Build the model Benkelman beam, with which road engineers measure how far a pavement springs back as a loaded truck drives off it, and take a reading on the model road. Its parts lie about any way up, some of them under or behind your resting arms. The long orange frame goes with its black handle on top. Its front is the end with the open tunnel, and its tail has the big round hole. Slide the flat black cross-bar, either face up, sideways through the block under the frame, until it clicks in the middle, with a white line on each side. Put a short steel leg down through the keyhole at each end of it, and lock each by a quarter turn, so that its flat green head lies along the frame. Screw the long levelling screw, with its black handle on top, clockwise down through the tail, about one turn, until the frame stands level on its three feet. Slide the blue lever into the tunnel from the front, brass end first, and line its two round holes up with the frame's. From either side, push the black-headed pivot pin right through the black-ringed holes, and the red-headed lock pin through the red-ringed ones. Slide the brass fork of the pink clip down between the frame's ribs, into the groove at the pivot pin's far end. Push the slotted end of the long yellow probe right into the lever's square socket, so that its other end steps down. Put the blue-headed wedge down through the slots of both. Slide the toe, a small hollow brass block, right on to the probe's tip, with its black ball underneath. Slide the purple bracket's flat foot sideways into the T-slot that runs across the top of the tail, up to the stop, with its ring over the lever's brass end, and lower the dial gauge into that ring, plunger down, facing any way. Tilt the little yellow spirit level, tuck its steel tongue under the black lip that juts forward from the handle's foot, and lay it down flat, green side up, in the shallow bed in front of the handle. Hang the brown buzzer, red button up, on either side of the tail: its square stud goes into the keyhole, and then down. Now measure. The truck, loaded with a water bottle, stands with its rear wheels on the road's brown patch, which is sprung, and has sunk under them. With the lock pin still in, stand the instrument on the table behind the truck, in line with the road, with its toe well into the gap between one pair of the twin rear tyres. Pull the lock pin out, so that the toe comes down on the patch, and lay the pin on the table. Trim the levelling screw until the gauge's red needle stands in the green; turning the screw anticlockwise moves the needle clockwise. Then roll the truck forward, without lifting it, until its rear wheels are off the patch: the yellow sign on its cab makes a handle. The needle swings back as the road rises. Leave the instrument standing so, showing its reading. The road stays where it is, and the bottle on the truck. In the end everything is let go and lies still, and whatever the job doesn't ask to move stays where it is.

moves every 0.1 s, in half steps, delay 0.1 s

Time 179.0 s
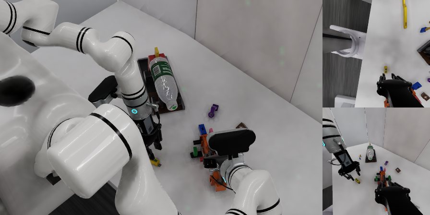C549 R534736418486565575598499519023e513670316 L496744425522597488550500586025e429664456

R494520530 L509536489e508494500
R493516526 L510526493
R497514516 L508516496
R497508512 L504510494
R500502506500500500495 L504506496498500498493e507488510
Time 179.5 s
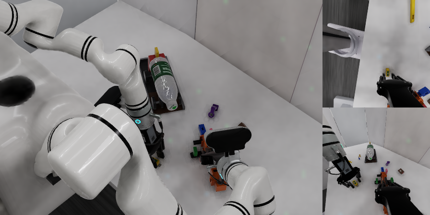C549 R533741425485564575598500520019e513673322 L498752423522597487550500586025e431664454

R500502502500500500495 L502504496498500498493e507484514
R500504502500500500491 L504500504500500500490
R500504502500500500494 L504500502500500500493
R500500502500500500487 L502500500500500498483
R500500502500500500490 L502500496500500498486
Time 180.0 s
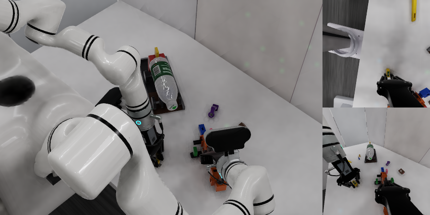C549 R533742425485564575598500520009e513673323 L498753423522597487550500586012e432662455

R500500500500500500493 L500500498500500500489
R500500500500500500493 L502500500500502500489
R500500500500500500493 L500500500500500500489
hold
hold
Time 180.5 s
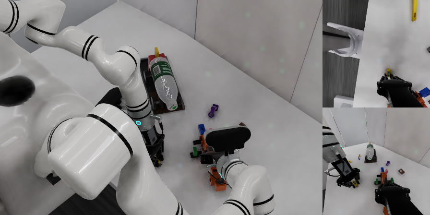C549 R533742425485564575598500520008e513673323 L498753423523597487550500587011e432662455

hold
hold
R500492500 L500492498
R500484500 L500484498
R502466498 L502466502
R500456496500498498493 L502450504
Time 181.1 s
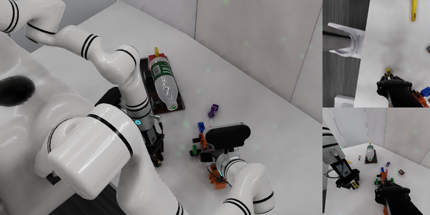C549 R533740426485564575598501519008e514672323 L498751422522597487550500586011e433661456

R478460493498486496493 L500440508502508500490e514458529
R457472486494478496493 L497438510504516502490e518450531
R439480485494470496493 L495434518504520504490
R433484487494466494493 L495434514504522504490
R427486486492464496493 L495434514504522504490
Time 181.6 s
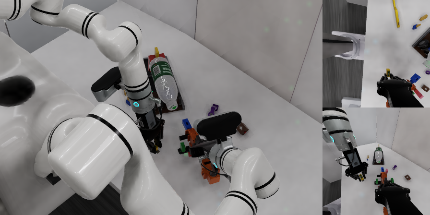C549 R522732423474567569593499536008e518669320 L497736423519597485560500580011e436652462

R427484488494464496493 L495434512504522504490
R429486488494464496493 L497444512504520502490
R427486486494464494493 L497456510502518502490
R447486491496474496493e509500522 L498490506502510502490
R466490494496482498493e503502520 L504518504
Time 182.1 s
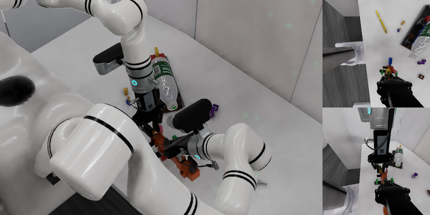C549 R504729420457572554578500563008e523666324 L495723425513598485574500568011e439644465

R484496499498492498493 L502524498
R492496502 L502516498
L502508500
L502504500
hold
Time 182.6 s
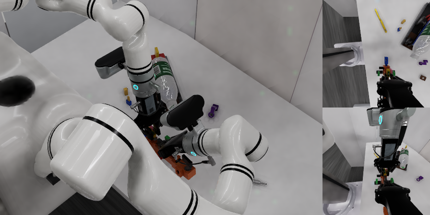C549 R501729419455574550574500567008e523666326 L495727425513598485574500567011e439645464

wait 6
L500502502
L500504502
L498504500
L500508500
L500510498
L500510498
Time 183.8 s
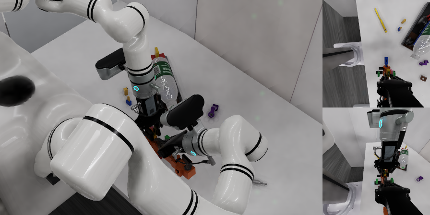C549 R501729419455574550574500567008e523666326 L496728425513598486574500567011e439645463

L502508498
L504506496
L506502494
L506500494
L506498492
